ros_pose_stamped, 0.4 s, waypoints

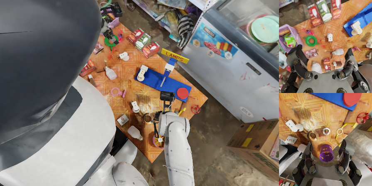R 305 -199 144, 27 18 -95, 61 -79 3, 91. L 410 297 231, 44 -16 -88, -34 -94 0, 121. Camera 128 -177 925, 20 19 -96, 71 -71 1
right_pose: {position: {x: 0.3050, y: -0.1994, z: 0.1440}, orientation: {x: -0.933, y: -0.321, z: -0.159, w: 0.040}}
right_gripper: {position: 0.0910}
left_pose: {position: {x: 0.4103, y: 0.2968, z: 0.2315}, orientation: {x: 0.956, y: -0.168, z: 0.236, w: 0.043}}
left_gripper: {position: 0.1206}

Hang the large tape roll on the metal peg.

right_pose: {position: {x: 0.2376, y: -0.1493, z: 0.0590}, orientation: {x: -0.883, y: -0.461, z: -0.076, w: 0.041}}
right_gripper: {position: 0.0912}
left_pose: {position: {x: 0.4103, y: 0.2969, z: 0.2315}, orientation: {x: 0.956, y: -0.168, z: 0.237, w: 0.043}}
